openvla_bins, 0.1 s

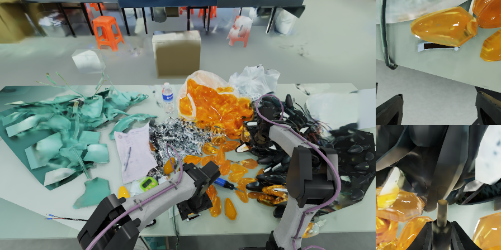R 339 86 884, 14 31 94, 38 86 -34, 14. L 25 321 668, 5 73 68, 92 -30 25, 63. Camera 827, 0 -67 -74

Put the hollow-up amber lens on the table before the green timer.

130 128 126 120 129 132 20 138 128 128 130 135 138 179
